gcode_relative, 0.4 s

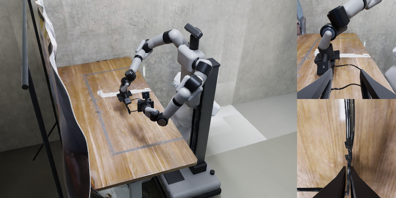R 411 -157 44, -13 0 -99, 99 -1 -13, 6. L 365 69 227, -10 -99 0, -99 10 0, 39. Camera 856 1487 1252, -29 -77 -56, -94 35 0

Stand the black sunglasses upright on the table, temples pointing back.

T1 G91 G1 X-0.5 Y-0.6 Z-3.8 A0.0 B-0.1 C0.0 S0.0
T2 G91 G1 X0.0 Y0.0 Z0.0 A0.0 B0.0 C0.0 S40.4
